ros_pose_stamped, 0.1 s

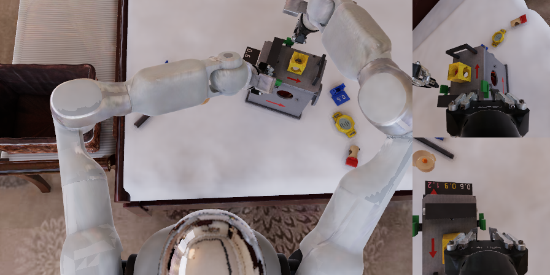R 709 -284 289, 33 2 -94, 89 -34 30, 24. L 560 -210 274, 33 -53 -78, -81 26 -52, 26. Camera 51 11 1278, 31 -1 -95, 0 -100 1
right_pose: {position: {x: 0.7091, y: -0.2841, z: 0.2885}, orientation: {x: 0.807, y: 0.566, z: 0.143, w: 0.088}}
right_gripper: {position: 0.0241}
left_pose: {position: {x: 0.5598, y: -0.2102, z: 0.2742}, orientation: {x: 0.510, y: -0.795, z: 0.330, w: 0.006}}
left_gripper: {position: 0.0264}

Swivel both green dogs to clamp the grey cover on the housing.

right_pose: {position: {x: 0.7151, y: -0.2861, z: 0.2832}, orientation: {x: 0.803, y: 0.574, z: 0.134, w: 0.089}}
right_gripper: {position: 0.0231}
left_pose: {position: {x: 0.5621, y: -0.2110, z: 0.2769}, orientation: {x: 0.504, y: -0.801, z: 0.324, w: -0.004}}
left_gripper: {position: 0.0273}
